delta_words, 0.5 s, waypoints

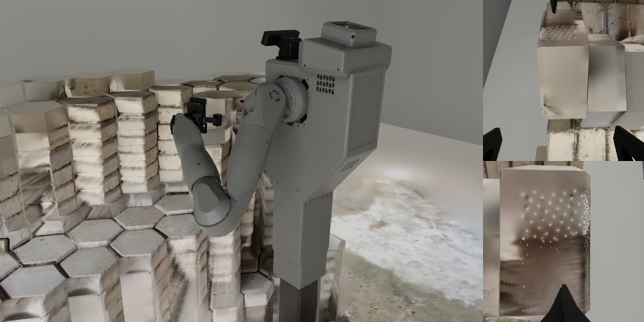R 6 389 1821, -96 -2 28, 2 -100 -2, 0. L -148 397 1653, 30 1 95, -3 100 0, 90. Camera 1836, 0 34 94, 100 0 0

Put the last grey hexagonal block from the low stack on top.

R right 3 down 5 away 2 tipaway 0 L close 1
